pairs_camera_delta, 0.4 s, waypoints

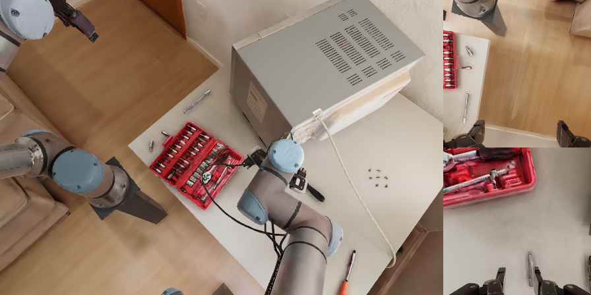R 144 126 881, 0 36 93, 76 -60 23, 36. L -369 -310 710, 10 21 97, -82 -54 20, 88. Camera 928, 0 -36 -93

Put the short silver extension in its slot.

R: position x=+23 y=+4 z=+19 rotation rx=+0.2 ry=-2.7 rz=-6.1 grip=+1 | L: position x=+1 y=+0 z=+0 rotation rx=-0.2 ry=-0.5 rz=-0.1 grip=-1
